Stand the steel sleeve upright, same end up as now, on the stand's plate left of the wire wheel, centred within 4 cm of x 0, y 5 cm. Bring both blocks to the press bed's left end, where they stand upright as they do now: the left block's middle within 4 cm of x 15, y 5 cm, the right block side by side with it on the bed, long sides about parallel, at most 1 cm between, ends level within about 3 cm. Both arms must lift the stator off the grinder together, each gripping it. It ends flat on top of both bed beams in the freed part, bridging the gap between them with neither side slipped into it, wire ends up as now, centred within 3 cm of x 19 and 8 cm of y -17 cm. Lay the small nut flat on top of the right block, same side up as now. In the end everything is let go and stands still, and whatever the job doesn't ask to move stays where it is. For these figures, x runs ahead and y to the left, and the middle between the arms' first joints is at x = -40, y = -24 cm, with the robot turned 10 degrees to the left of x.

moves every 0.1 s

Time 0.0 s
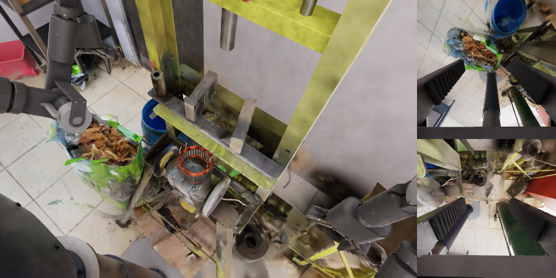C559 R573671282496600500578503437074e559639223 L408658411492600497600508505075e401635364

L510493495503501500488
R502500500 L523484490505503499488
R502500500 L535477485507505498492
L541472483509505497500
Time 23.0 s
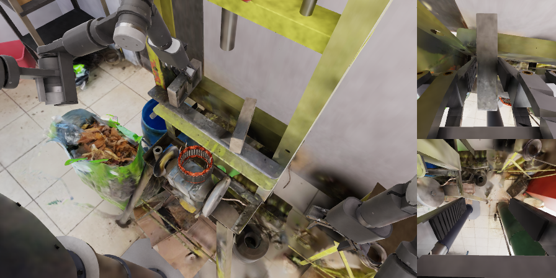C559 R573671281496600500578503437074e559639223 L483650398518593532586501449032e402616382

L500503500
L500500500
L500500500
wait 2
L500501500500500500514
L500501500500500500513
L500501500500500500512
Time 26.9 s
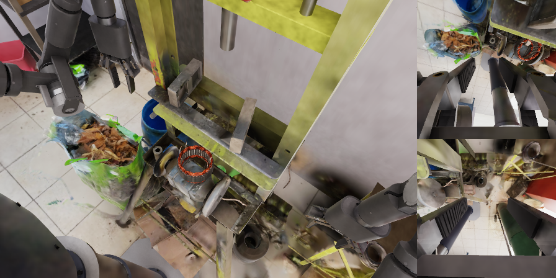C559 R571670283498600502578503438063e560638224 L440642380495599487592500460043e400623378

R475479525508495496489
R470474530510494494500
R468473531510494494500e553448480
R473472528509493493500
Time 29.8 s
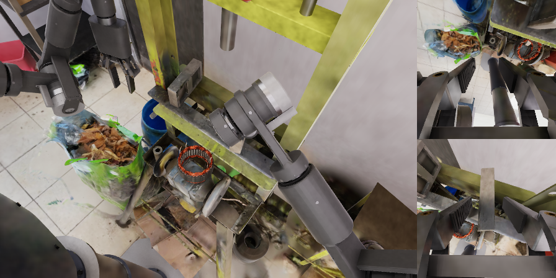C559 R525643352521579558594499466056e563606253 L440642380495599487592500460043e400623378

R497502500
hold
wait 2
R502508507e498504500
R506523519e495510499
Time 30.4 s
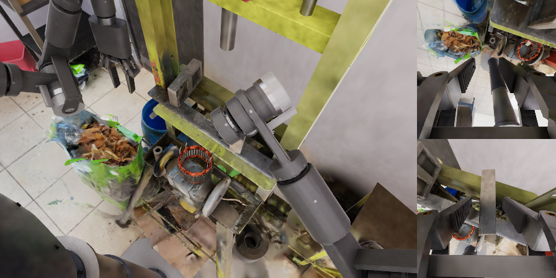C559 R525645355521578558594500466056e562607253 L440642380495599487592500460043e400623378

R507527519e495512499
R504516507e497507499
R500504501
hold
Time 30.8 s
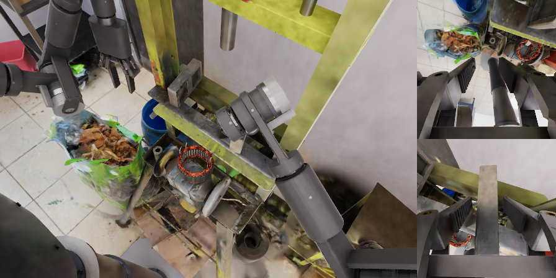C559 R527650358521579558594500466056e561610253 L440642380495599487592500460043e400623378

hold
hold
R500500500500500500460
R500500500500500500460
R500501500500500500460
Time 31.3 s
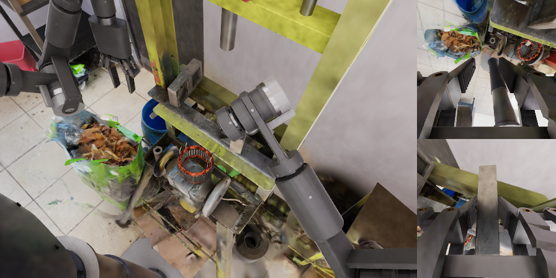C559 R527650358521579558594500466033e561610253 L440642380495599487592500460043e400623378

R500500500500500500468
R500500500500500500468
R500500500500500500468
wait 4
R500493500
R500486500
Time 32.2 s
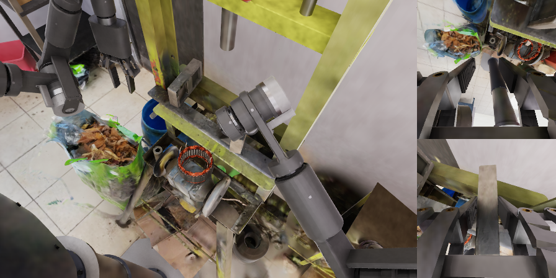C559 R527650358521579557594499466033e561609253 L440642380495599487592500460043e400623378

R500484500
R500482501
R500485503e503487504
R500492503e503490502
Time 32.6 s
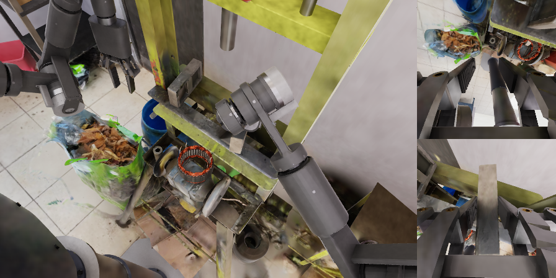C559 R526647357521580556594499466033e561606254 L440642380495599487592500460043e400623378

R501495502
R501496502
R500496503
R500496502
R500496502
R500496502
R497496507501501501490e496498505
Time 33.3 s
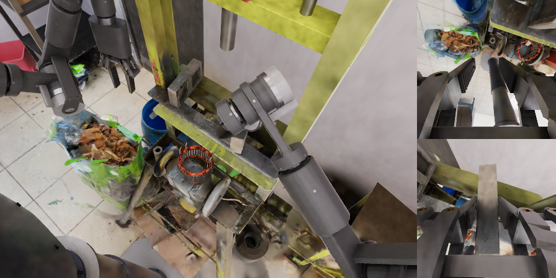C559 R527647357521580556594499466033e560605256 L440642380495599487592500460043e400623378

R489496520501503501490e486495516
R477496534501504502490e471491529
R465496544501505502490e459488538
R456497547500506502490e448484542
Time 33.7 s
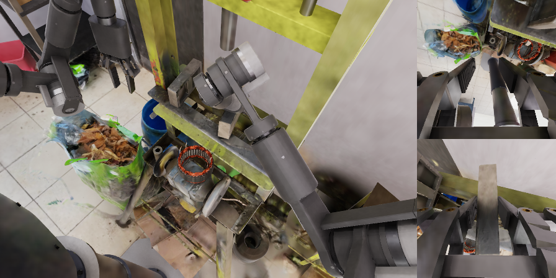C559 R519648370523581554592501460033e551603265 L440642380495599487592500460043e400623378

R451497545500506501490e442481540
R500500500500500500490
R500500500500500500490
R501507493
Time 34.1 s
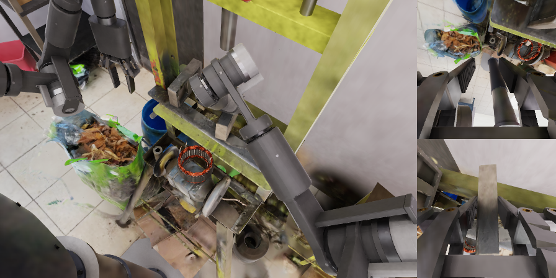C559 R518650369523581553592500460033e550604266 L440642380495599487592500460043e400623378

R503503495
R501500498
hold
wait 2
R500491502501500499490
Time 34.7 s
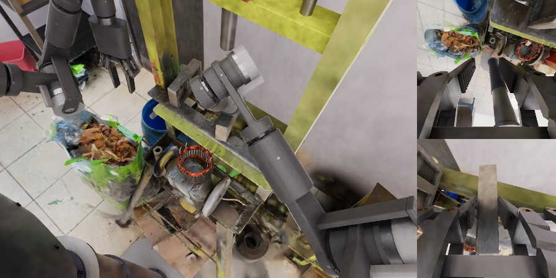C559 R518650368523582553592500460033e550604265 L440642380495599487592500460043e400623378

R499483503503500499490
R494486506503501499490
R491489510
R488490511502501499490
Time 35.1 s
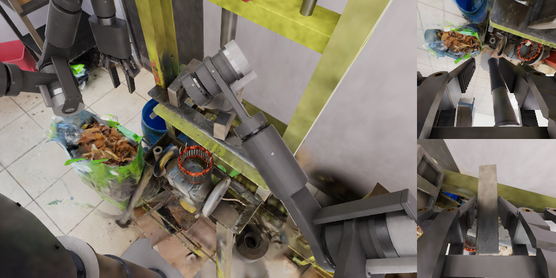C559 R517647369525581553591498459033e548602267 L440642380495599487592500460043e400623378

R491491510
R490494510
R489496511501501500490
R488496511501502500490
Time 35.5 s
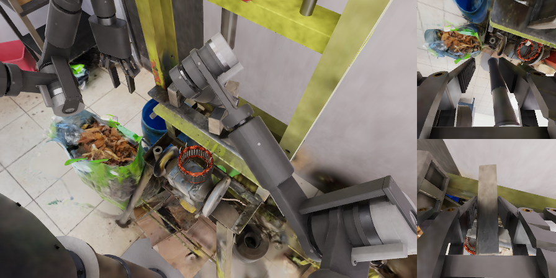C559 R513647373527580553590498457033e544601271 L440642380495599487592500460043e400623378

R487496511
R491496508
R491496508501501501490
R490497510
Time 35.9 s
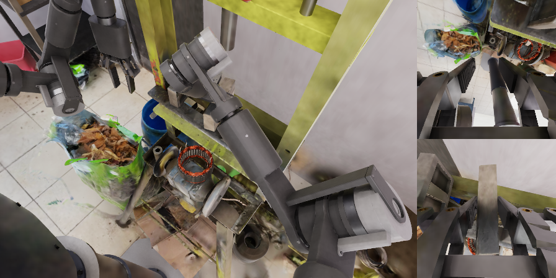C559 R510647376528580553590498456033e539601274 L440642380495599487592500460043e400623378

R487497512501502500490
R488496511
R490496508
R492496508
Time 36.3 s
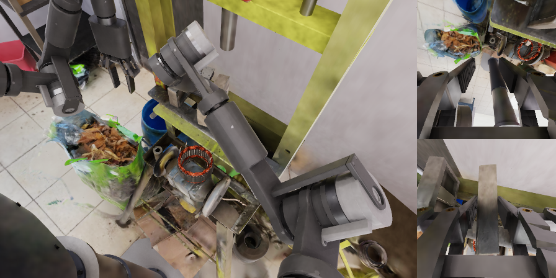C559 R506647380529580553589498454033e534599277 L440642380495599487592500460043e400623378

R492496508500501500490e491490506
R491496508e490489507
R492496508501501500490
R493496508
